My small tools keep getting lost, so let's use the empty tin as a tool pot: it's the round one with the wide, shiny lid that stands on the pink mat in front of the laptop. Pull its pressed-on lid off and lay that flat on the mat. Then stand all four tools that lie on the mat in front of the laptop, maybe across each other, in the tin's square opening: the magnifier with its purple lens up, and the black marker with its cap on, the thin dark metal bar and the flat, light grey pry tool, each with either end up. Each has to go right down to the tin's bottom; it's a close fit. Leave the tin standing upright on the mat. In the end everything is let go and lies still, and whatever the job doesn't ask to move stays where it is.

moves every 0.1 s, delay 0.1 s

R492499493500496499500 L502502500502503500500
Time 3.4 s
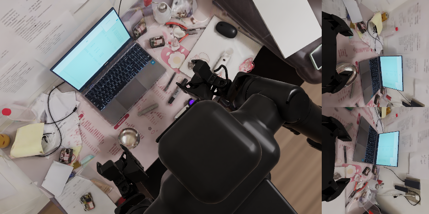C583 R523765321432557547557500582105e631704255 L449768239450559563579501561105e528705142

R485497487500492499500 L504505500503506500500
R477495479500487499500 L506509496504509501500e476490480
R475497473500485498500e502506528 L507510496505511501500e472489478
R477497475500486499500 L506511494503510500500
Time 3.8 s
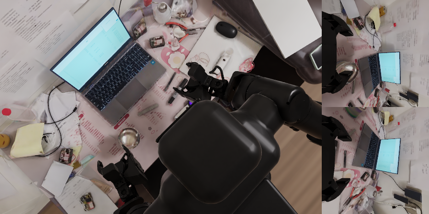C583 R517765315428559538546499589105e631705260 L451769240456554572585499553105e523703137

R478498475501486499500 L506511495504509500500
R477499472501485498500 L507510496506511501500
R479499473500486498500 L506511495504510501500
R478498473500486499500 L504510495504509501500
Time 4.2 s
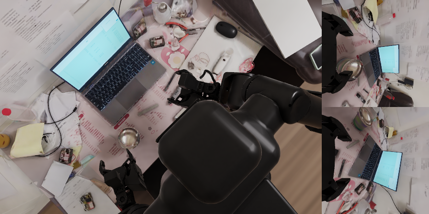C583 R509765304424561523528498596105e630708270 L454773239468548581592496539105e516701134

R477500471500485498500 L505509497506511501500
R479499473500487499500 L505510496505510501500
R479499474501487499500 L505510497504510501500
R479501470501485498500 L506510498505511500500
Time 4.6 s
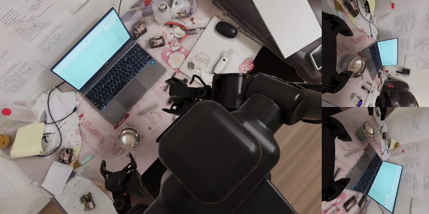C583 R501766294423563509509498600105e626713278 L457776238480541589597495524105e511703133

R480500473500486499500 L504509498505509500500
R480501474500486499500 L505510498505509501500
R479503472501485498500 L507510499506511501500
R480502474501487498500 L505510499505510501500
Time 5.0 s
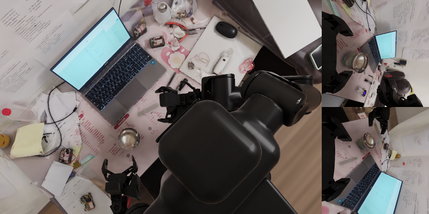C583 R494767282425565493489498599105e618718286 L460779237493534594599495509105e506706135

R480502474500486499500 L504510499505510501500
R478503471500485499500 L505510500505511501500
R480504475501487498500 L503510500504509501500
R479504474501487498500 L503509501505509500500
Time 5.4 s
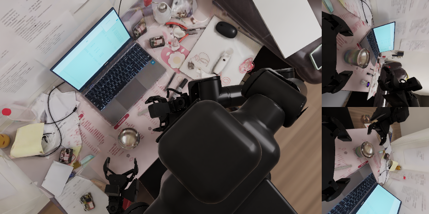C583 R487768271429568479470498595105e607724293 L462782237508526596600496493105e500712139

R479505474500486499500 L504509502506510500500
R481505476500487499500 L503509503505509501500
R488503487501493499500 L501507502503505501500
R489503490501494500500 L501505502502504500500
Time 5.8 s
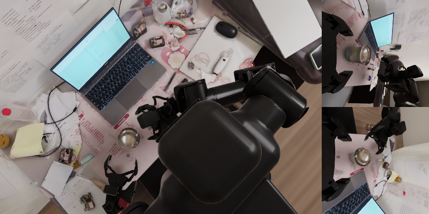C583 R480770262436569467454499589105e595727298 L464785237520520596598498480105e495717145

R490506489500493499500 L502504503502505500500
R490506490500494499500 L501503504503505500500
R491504492501495500500 L500503503503504500500
R493504493501496500500 L500503503
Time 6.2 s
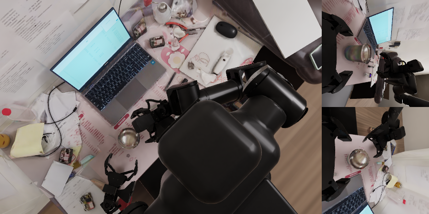C583 R477772258439570462447500585105e589728300 L465787238527517595596499473105e492720149

R494503495500496500500 L500502503501502500500
R495503495500497500500 L501502502
R495503496500497499500 L500502502502502501500
R496503494500497499500 L501501502
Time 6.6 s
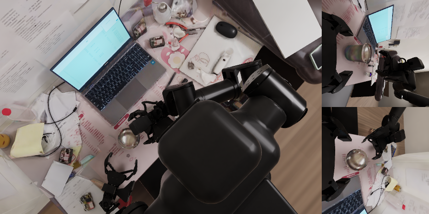C583 R475774256442570460443500582105e585728301 L465788238530515594595500470105e491722151

R495502496500497500500 L500501502501502500500
R498501497
hold
hold
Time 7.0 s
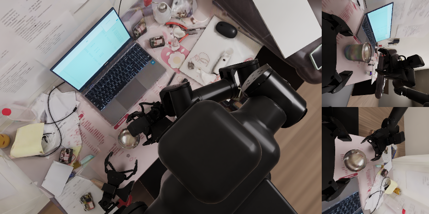C583 R474775254443571458441500580105e583729301 L465788239532514594595500468105e490723153

hold
R495505497 L501501507
R491510494 L503502513
R488515492 L505503518
R487515492 L506503519
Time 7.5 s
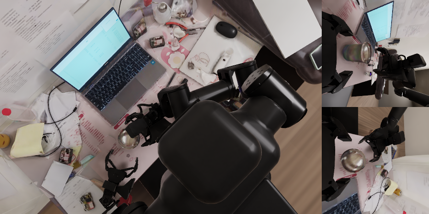C583 R472776253443571457440500580105e582729301 L466788241532514594595500468105e490724154

R489514493 L505502518
R493508496 L503501511
R494507497 L502500509
R493507497 L502501509
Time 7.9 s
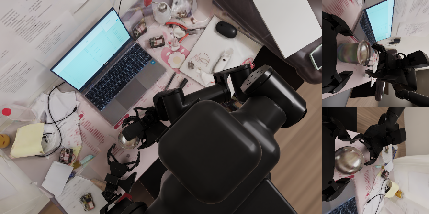C583 R468781250444571457440501580105e578730298 L468789247532514594595500468105e491725157

R494507496 L503500509
R495506497 L502501508
R496503498 L502501505
R497503498 L501500505
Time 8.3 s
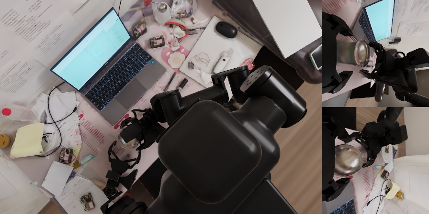C583 R466784249444571457440501580105e575731297 L469790251532514594595500468105e491726159

R496504498 L502501505
R496505498e493499503 L502501507
R496504498e494499504 L502500506
R498502500501500500477 L501500503500500500466
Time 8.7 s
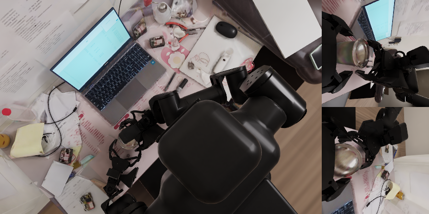C583 R465785248443570457440501580105e574731296 L469790252532514594595500468105e491727159

R499501501501501500477 L501500501500500500466
R499500500500500500482 L500500500500500500473
R500500499500500500489 L501500500500500500490
R500500499500500500489 L501500500500500500490
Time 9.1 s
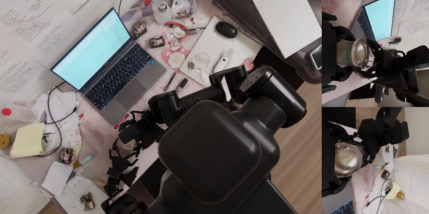C583 R464786248443571458441500580094e573731297 L469790253531514594595500468083e491727160

R500500499500500500489 L500500500500500500490
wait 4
R500495500
R500491500
R500484501
R499478502
R499472506 L498503499
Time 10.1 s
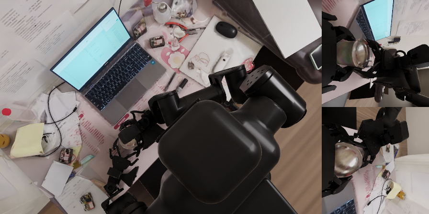C583 R465784249444572459441500581094e573731297 L470789253532513594595501467083e492727160

R500472511 L498503498
R501486513
R500494507
R501500503
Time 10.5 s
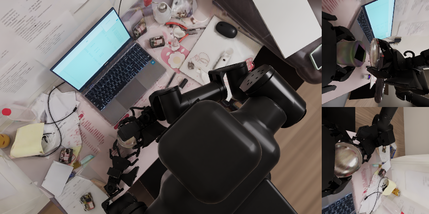C583 R465775250443571458440500580094e574730300 L470790253532514594595500468083e492727160

R501501503
R500500503
R500500503
R500500502
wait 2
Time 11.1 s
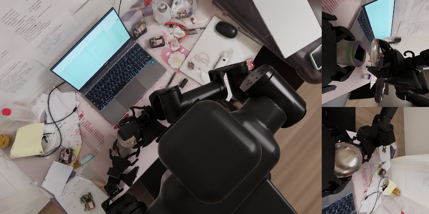C583 R465775251443571458440500580094e575730300 L470790253532514594595500468083e492727160

hold
R511498503
R522497506
R531504509
R533510510
R535515511
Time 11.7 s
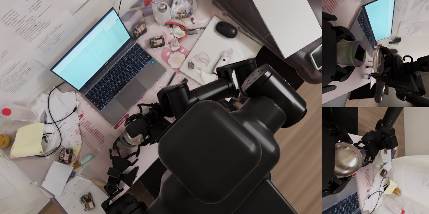C583 R474775254443571458440500580094e582728303 L470790253532514594595500468083e492727160

R523510507
R521515503
R522519501
R530529503
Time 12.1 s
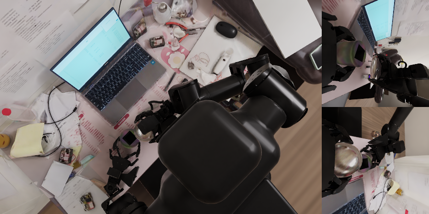C583 R483780256443570458440499580094e592725305 L470790253532514594595500468083e492727160

R521521502
R519523499
R517525497
R522530497
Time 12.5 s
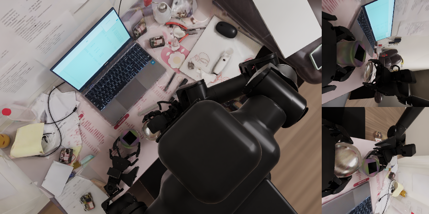C583 R491788257442570458440499580094e599723305 L470790253532514594595500468083e492727160

R514519497
R509516497
R506516498
R507518498
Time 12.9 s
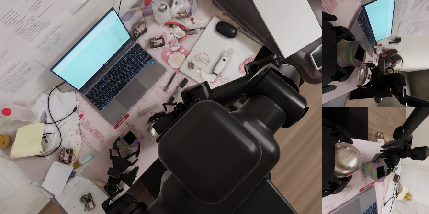C583 R495796257443571458440500580094e601722304 L470790253532514594595500468083e492727160

R505511497
R503509496
R501509497
R501509497
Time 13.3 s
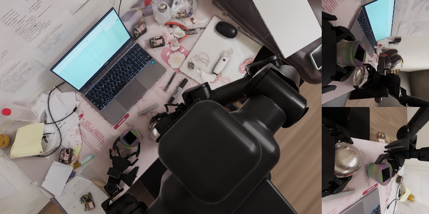C583 R497800257443571458440500580094e602723304 L470790253532514594595500468083e492727160

R501507498
R501507498
R501508498
R500507498
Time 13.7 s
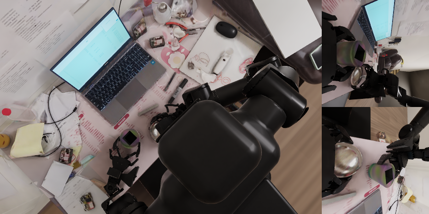C583 R498804257443571458440500580094e601723303 L470790253532514594595500468083e492727160

R500504498
R500502498
R501502498
R501502498
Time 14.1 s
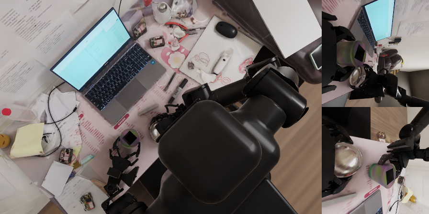C583 R497804256443570458440500580094e601724302 L470790253532514594595500468083e492727160

R501502499
R501502499
R501502499
R501502500
R501502500
R502502500
R502502500
R502502500
R502502500
R502502500500500499514
R502502500500500499512
R502502500500500500510
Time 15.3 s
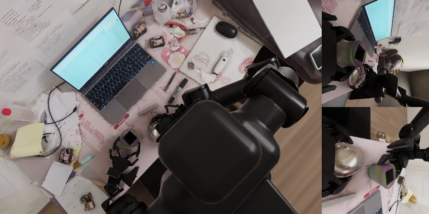C583 R497804256443570458440500580095e600724302 L470790253532514594595500468083e492727160

hold
hold
hold
hold
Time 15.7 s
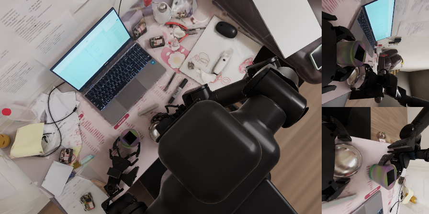C583 R498805256443571458440500580105e601724302 L470790253532514594595500468083e492727160

R499495501
R500490502
R502481512503498497500
R504474521506496494500
R500472530509494494489
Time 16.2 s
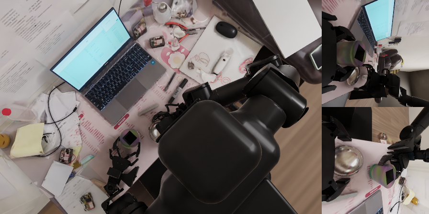C583 R499802257446573458440501580105e602723304 L470790253532514594595500468083e492727160

R500476533511492493489
R500485524508495495491
R500486524508495495484
R505488529510493492487
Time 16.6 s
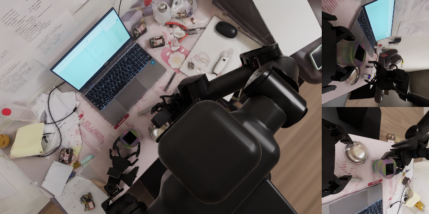C583 R501794269458584465433498574093e598719313 L470790253532514594595500468083e492727160

R500489525509494495491
R500490526508494495485
R505491530510493491487
R501492528509495494490
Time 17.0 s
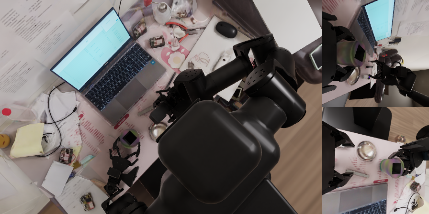C583 R504791280471592472426497567076e593716321 L470790253532514594595500468083e492727160

R500492526508494495484
R506494532510492492487
R502494528509494494491
R501497527508495494485
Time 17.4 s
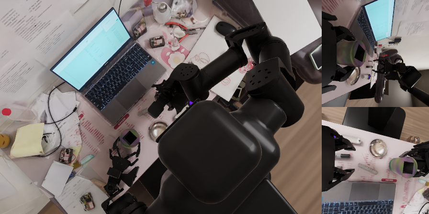C583 R505788291482597482420497560058e586711328 L470790253532514594595500468083e492727160

R504499527508495493486
R502499528509495494490
R501499517505496496500
R501503512504497497490
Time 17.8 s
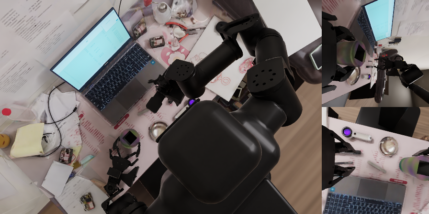C583 R507788300492599491416498554044e580707333 L470790253532514594595500468083e492727160

R501506511504497497490
R501507509504497497493
R500506508503498498500
R500505506502498498500
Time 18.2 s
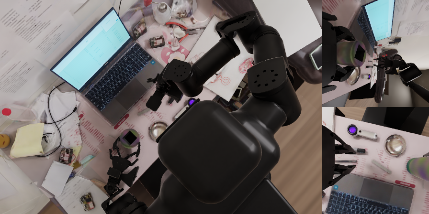C583 R508790305496600496414499551035e578705335 L470790253532514594595500468083e492727160

R500504506502498498500
R499504505502498498500
R500504505502498498500
R500503504
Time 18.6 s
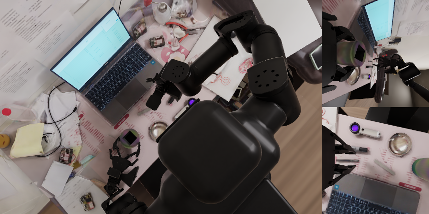C583 R508792307499600499413500550035e576705335 L470790253532514594595500468083e492727160

hold
hold
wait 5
R500505500
R500511500
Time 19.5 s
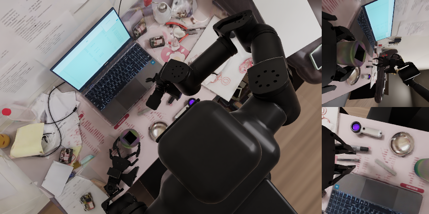C583 R508793308500600499413500549035e575705335 L470790253532514594595500468083e492727160

R500515501
R501515500
R501513501
R501509500
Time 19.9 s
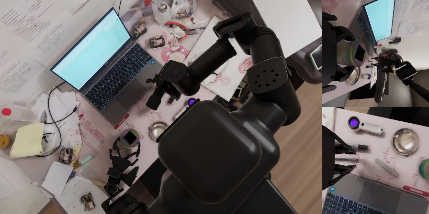C583 R509798308500600500413500548035e575706334 L470790253532514594595500468083e492727160

R500507500
R499507499
R499507500
R500506500
